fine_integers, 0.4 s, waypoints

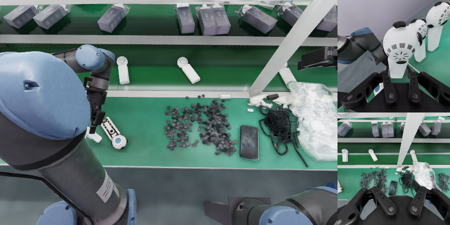R 377 -363 416, 47 -1 -88, 0 -100 1, 88. L 315 341 104, -84 24 -49, 46 78 -42, 50. Camera 77 0 752, 44 2 -90, 2 -100 -1
37666,-36329,41629,30404,-35,7513,8759,31494,34093,10428,-7834,-19271,1354,5049

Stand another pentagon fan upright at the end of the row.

37666,-36329,41632,30404,-36,7514,8760,28993,36977,9316,-1647,-21598,239,978
